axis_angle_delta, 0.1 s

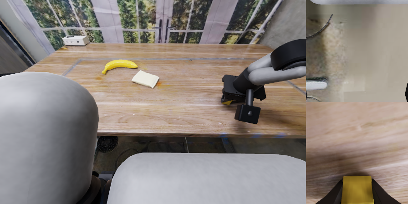R 336 -203 13, 29 -8 -95, 26 96 0, 23. L 105 272 -377, -3 1 -100, -100 -1 3, 89. Base. Camera 64 61 289, 69 0 -73, 1 -100 1

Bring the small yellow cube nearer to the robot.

right position: 0.0 0.1 0.0; rotation: 0.86 -0.36 0.35 0.4; gripper: 1.8
left position: 0.0 0.0 0.0; rotation: 0.15 0.99 0.05 0.1
base: 0.0 0.0 0.0
